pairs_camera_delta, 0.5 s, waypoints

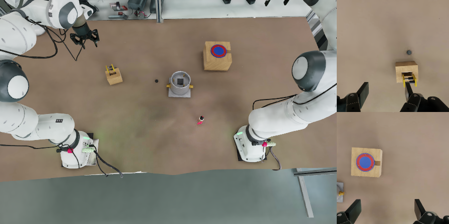R 512 -517 903, 1 31 95, 100 -6 2, 87. L -445 -376 1071, -2 38 93, 97 -22 11, 64. Camera 1160, 1 -36 -93

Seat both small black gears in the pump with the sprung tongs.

L: position x=+58 y=+53 z=+55 rotation rx=+1.4 ry=-0.6 rz=-4.0 grip=-1
